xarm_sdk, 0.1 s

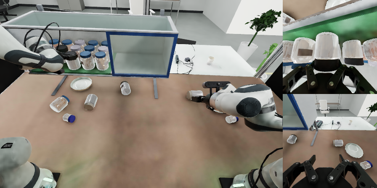R 405 -329 260, 75 -1 -66, 3 -100 4, 88. L 700 518 344, 89 -26 -37, 28 96 0, 80. Camera -144 34 822, 71 -1 -71, 2 -100 3
right.set_servo_cartesian([404.6, -329.3, 260.2, 176.8, -48.4, 3.9])
right.set_gripper_position(850)
left.set_servo_cartesian([700.0, 518.4, 343.9, -179.7, 68.4, 164.1])
left.set_gripper_position(775)

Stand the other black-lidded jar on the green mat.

right.set_servo_cartesian([404.6, -329.3, 260.1, 176.8, -48.4, 3.9])
left.set_servo_cartesian([701.9, 518.3, 342.7, -179.4, 68.7, 164.3])
left.set_gripper_position(598)
